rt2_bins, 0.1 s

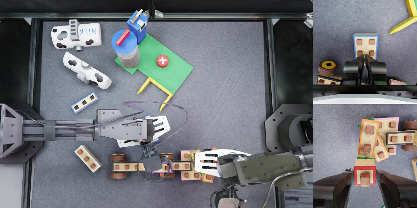R -66 -177 144, 1 1 -100, 3 100 1, 31. L 12 29 67, 0 1 -100, 34 -94 0, 0. Camera 2 -9 844, 12 0 -99, 0 -100 0

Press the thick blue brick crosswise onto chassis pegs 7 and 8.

0 128 128 128 128 128 128 255 128 128 128 128 128 128 255
